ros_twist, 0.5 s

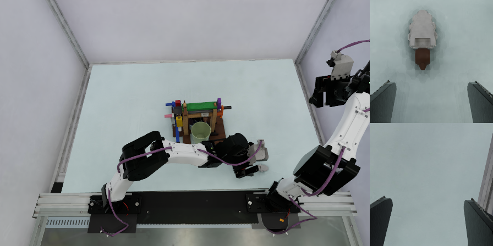R 307 -455 271, 69 12 -71, 17 -98 0, 59. L 134 -231 55, -1 -84 -54, -100 0 1, 60. Camera -185 7 961, 50 2 -87, 0 -100 -3

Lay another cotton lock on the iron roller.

right_twist: {linear: {x: 0.000, y: 0.000, z: 0.000}, angular: {x: 0.01, y: 0.00, z: 0.00}}
right_gripper: {position: 0.060}
left_twist: {linear: {x: 0.000, y: -0.001, z: 0.001}, angular: {x: -0.02, y: 0.00, z: -0.01}}
left_gripper: {position: 0.060}
